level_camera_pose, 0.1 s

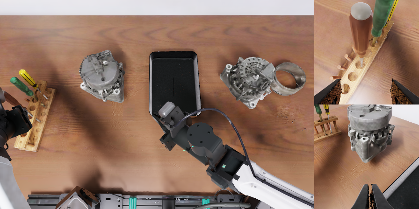R -10 620 184, -71 33 62, 66 0 76, 0. L -403 594 182, -26 77 59, 92 2 38, 53. Camera 797, -1 94 34, 100 1 0
R498655296429533562566500576000 L399649295474577559592502538053

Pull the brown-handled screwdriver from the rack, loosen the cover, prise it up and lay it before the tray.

R496653296428531562565500576000 L398645296472574561592504538052
